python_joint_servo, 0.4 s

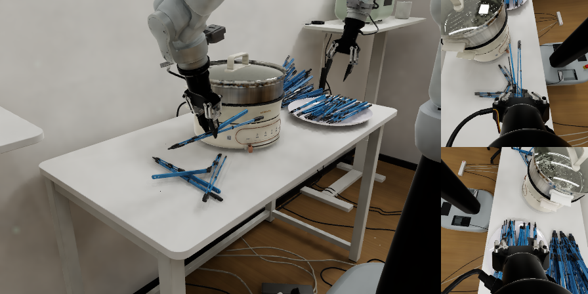R joints 66 35 -130 96 43 -2 -42, 450 -296 168, 9 31 -95, 99 7 11, 62. L joints -56 -34 122 -90 -45 -2 45, 454 318 142, 5 -34 -94, -100 4 -6, 24. Camera -132 948 483, 61 -69 -40, -75 -66 0
right.servo_j([1.147, 0.605, -2.260, 1.682, 0.753, -0.030, -0.730])
right.gripper.move(0.062)
left.servo_j([-0.974, -0.587, 2.135, -1.566, -0.787, -0.038, 0.777])
left.gripper.move(0.024)

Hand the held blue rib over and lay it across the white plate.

right.servo_j([1.237, 0.638, -2.121, 1.872, 0.848, -0.278, -0.727])
right.gripper.move(0.063)
left.servo_j([-1.135, -0.556, 2.079, -1.866, -0.818, 0.245, 0.716])
left.gripper.move(0.000)
